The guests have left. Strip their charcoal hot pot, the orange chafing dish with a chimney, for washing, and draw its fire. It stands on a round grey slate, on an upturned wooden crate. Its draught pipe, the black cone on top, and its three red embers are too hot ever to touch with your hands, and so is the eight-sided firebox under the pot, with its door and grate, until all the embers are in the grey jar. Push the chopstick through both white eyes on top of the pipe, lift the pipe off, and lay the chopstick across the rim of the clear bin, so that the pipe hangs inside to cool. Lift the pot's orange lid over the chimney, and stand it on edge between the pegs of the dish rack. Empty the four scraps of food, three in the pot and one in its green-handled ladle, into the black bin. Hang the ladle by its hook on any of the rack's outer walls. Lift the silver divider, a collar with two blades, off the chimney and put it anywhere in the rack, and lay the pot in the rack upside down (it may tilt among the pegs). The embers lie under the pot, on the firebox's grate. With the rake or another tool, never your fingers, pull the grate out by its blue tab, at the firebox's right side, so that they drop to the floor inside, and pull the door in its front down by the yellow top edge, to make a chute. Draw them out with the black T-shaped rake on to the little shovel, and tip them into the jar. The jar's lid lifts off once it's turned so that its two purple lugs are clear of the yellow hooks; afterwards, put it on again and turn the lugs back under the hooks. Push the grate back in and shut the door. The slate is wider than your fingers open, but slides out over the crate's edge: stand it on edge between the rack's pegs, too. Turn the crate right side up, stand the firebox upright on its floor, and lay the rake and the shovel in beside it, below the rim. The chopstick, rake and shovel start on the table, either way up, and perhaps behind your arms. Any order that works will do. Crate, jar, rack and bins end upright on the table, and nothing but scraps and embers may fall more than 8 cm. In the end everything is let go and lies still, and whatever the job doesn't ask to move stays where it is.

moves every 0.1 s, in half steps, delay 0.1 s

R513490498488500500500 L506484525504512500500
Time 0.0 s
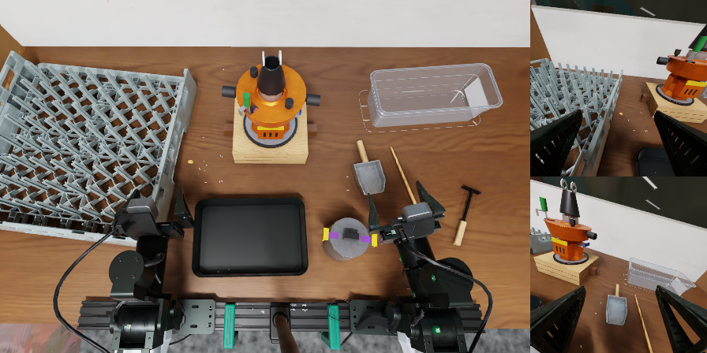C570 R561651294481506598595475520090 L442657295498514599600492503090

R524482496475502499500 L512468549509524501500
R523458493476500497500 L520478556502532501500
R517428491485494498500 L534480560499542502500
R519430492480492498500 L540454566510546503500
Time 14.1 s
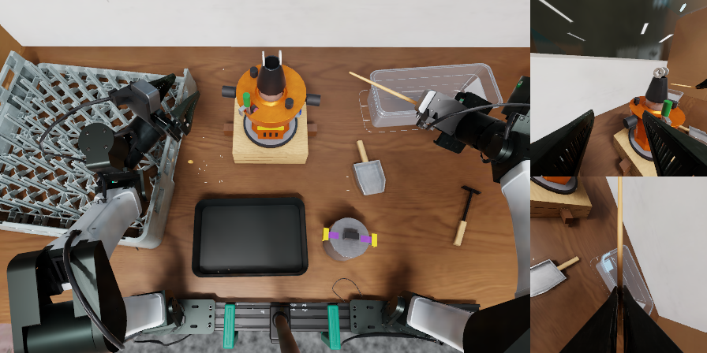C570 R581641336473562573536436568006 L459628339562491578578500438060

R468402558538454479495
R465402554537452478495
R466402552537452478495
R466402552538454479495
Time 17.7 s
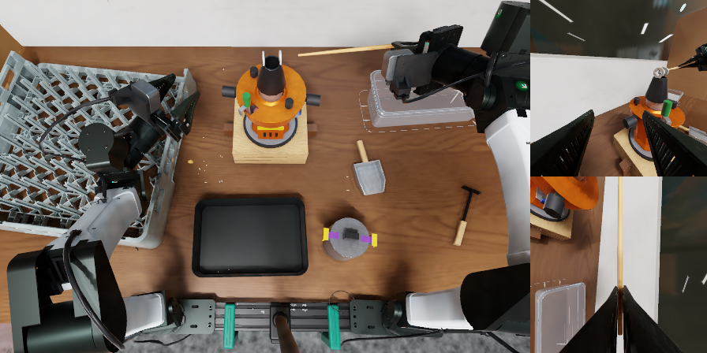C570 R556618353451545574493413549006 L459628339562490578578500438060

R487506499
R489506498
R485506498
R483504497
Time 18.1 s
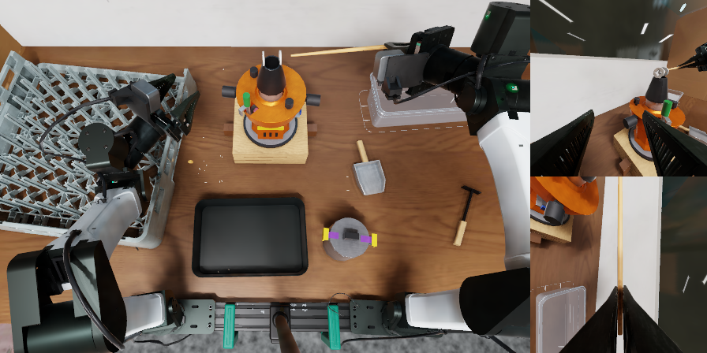C570 R553618353451545574494413549006 L459628339562490578578500438060

R483504497
R487504499
R494506499
R498506499
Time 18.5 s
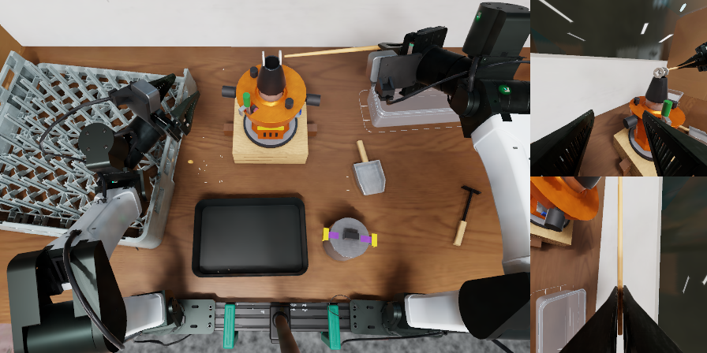C570 R550618353451545574494413549006 L459628339562490578578500438060

R500506500
hold
R498504499
hold
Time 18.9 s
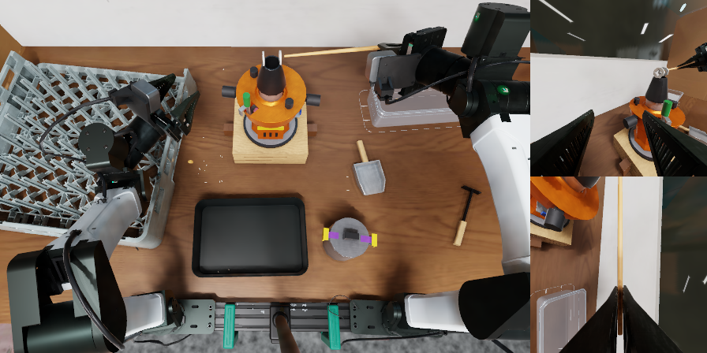C570 R550618353452546575494413549006 L459628339562490578578500438060

hold
hold
R491500499
R480500498
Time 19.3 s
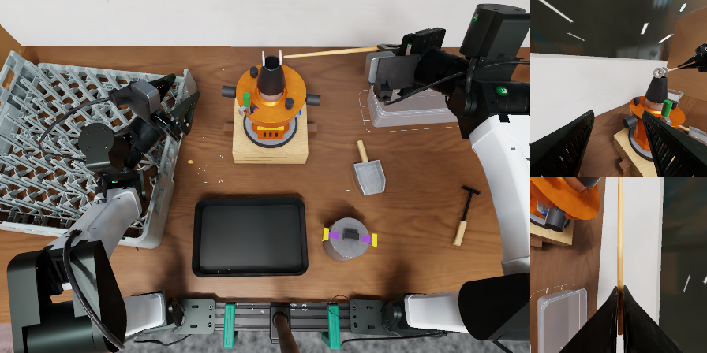C570 R550618352452546575494413549006 L459628339562490578578500438060

R482500499
R485500498
R487500499
R485500498
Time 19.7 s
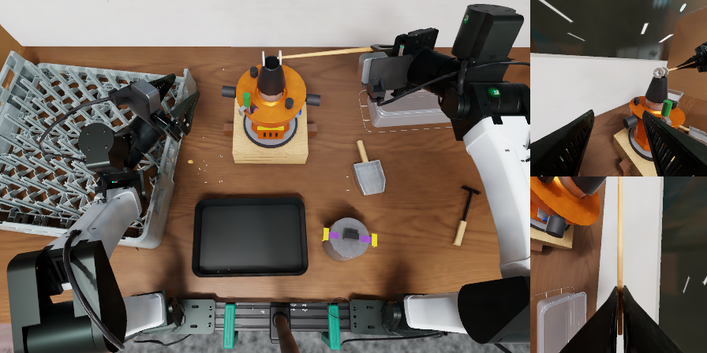C570 R547618352452546574493413549006 L459628339562490578578500438060

R485500498
R487500499
R487502499
R488502500
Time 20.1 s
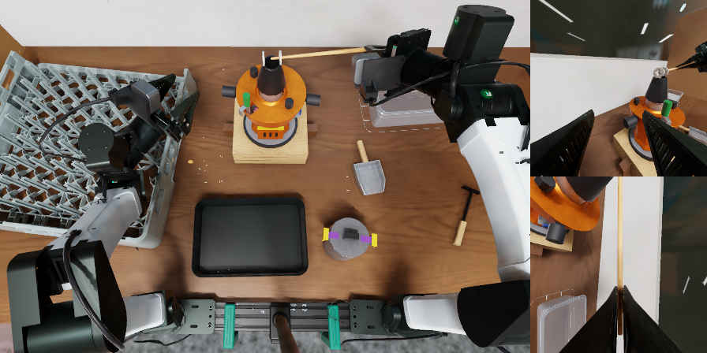C570 R544618352452546574493413549006 L459628339562490578578500438060

R495502501
hold
hold
hold
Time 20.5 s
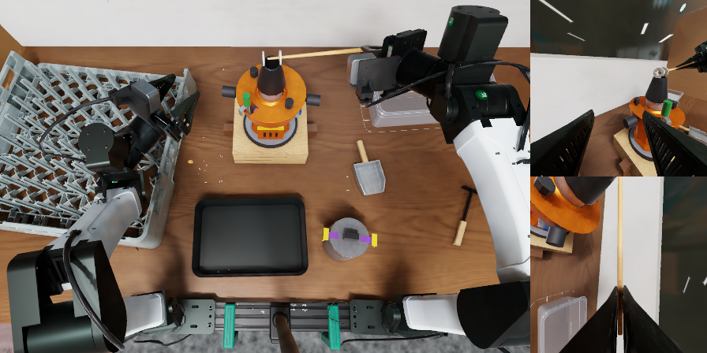C570 R542618352452546575493413549006 L459628339562490578578500438060

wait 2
R485500498
R472500497
R448500494
R437500492499500502495
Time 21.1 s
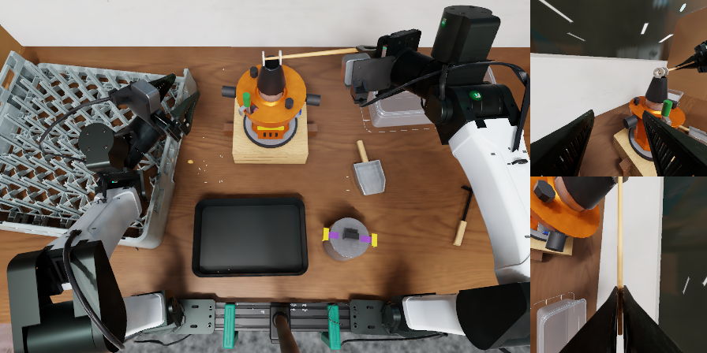C570 R539618351451546574493413549006 L459628339562490578578500438060

R431502494
R438504498
R452506502497506501495
R462506505496506500495
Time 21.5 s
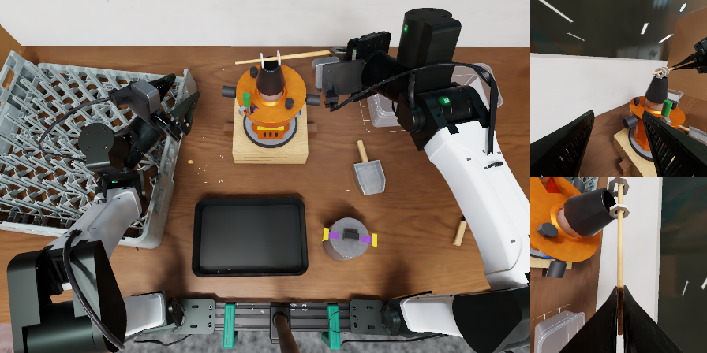C570 R526618350450545574492413548006 L459628339562490578578500438060

R470504508497506501495
R472502511
R476502513
R479500515
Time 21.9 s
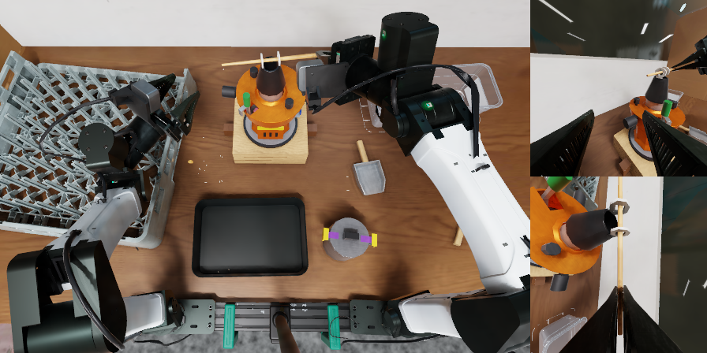C570 R521618348451546574493413549006 L459628339562490578578500438060

R479500515
R479496515
R486496512
R493498508
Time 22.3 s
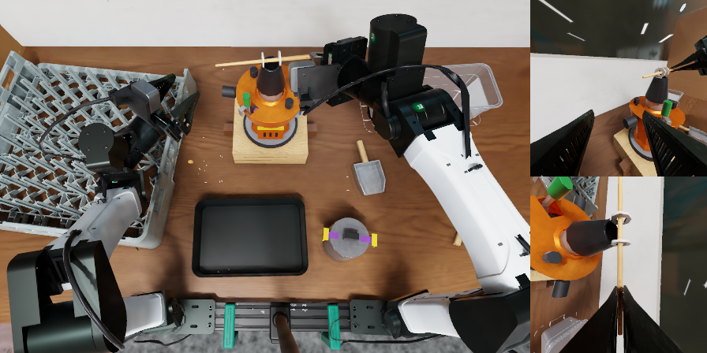C570 R518618348451546574493413550006 L459628339562490578578500438060

R498498508
R496498507
R496498507
R496498507
R496498507
R496498507
R496498507
R496498507
R498498508
R499498506
R498498503
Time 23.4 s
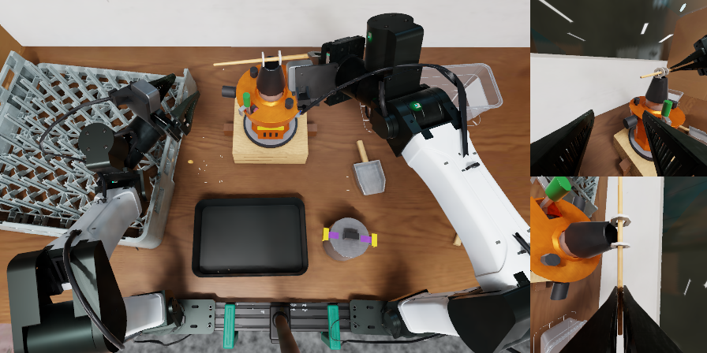C570 R518618348451546574494413550006 L459628339562490578578500438060

hold
hold
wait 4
R501482498
R502466497497500498495
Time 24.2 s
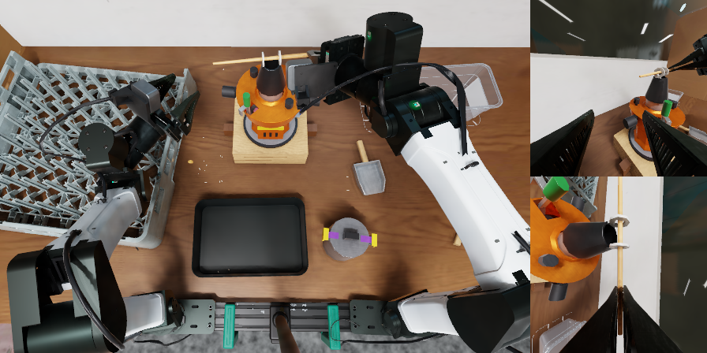C570 R517618349451546574494413549006 L459628339562490578578500438060

R503452495
R502438497
R524446503499510502495
R549458508493520503495
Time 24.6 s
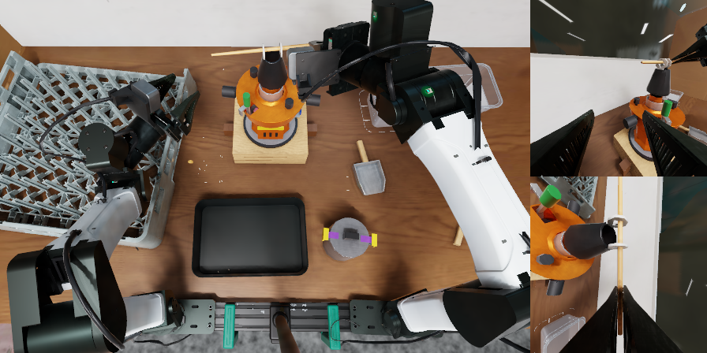C570 R518611349452548573493415552006 L459628339562490578578500438060

R570484512485532502495
R585500514479540504495
R592508513477546503495
R592510513476548504495
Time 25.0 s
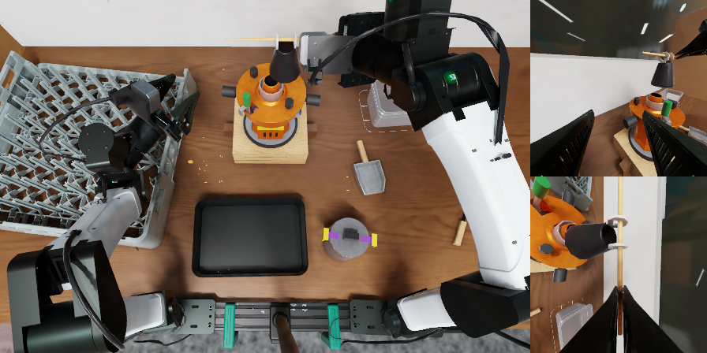C570 R525609349462555574500420560006 L459628339562490578578500438060

R593510512477548507495
R598510512479548508495
R599512510478550510495
R597514509479550511495
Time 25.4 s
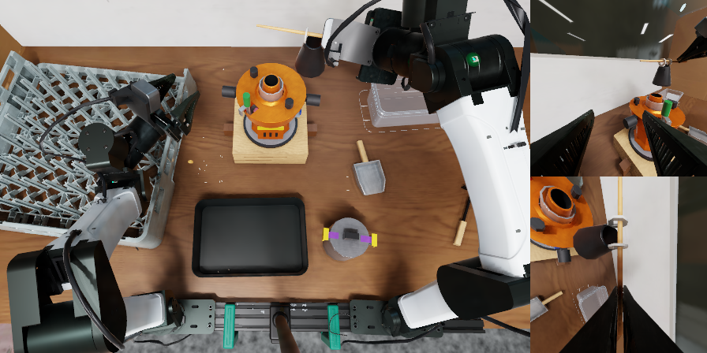C570 R538612350478566572516430569006 L459628339562490578578500438060

R595516508478548513495
R595518505478548513495
R595520505481548516495
R594522503481546519495
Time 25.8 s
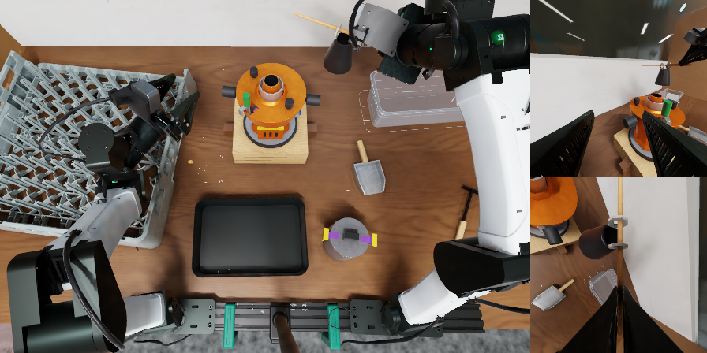C570 R552615352491574566536440572006 L459628339562490578578500438060

R593524500482546522495
R591524501482544522495
R589528500483544525495
R589528500483544525495
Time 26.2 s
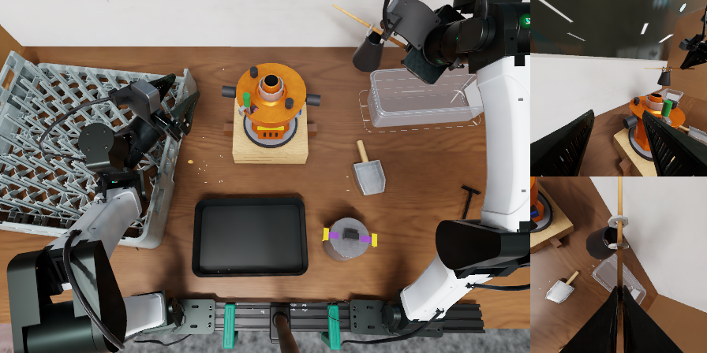C570 R567620352500581559557452566006 L459628339562490578578500438060

R560518497489530519495
R556518496492528521495
R561522492491530523495
R554518492492526521495
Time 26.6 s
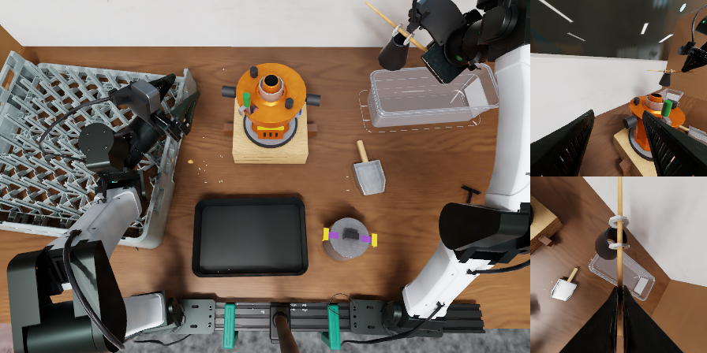C570 R578624353503585553572462557006 L459628339562490578578500438060

R562526493492530521495
R564528494490532524495
R556522492492526521495
R562528493494528522495
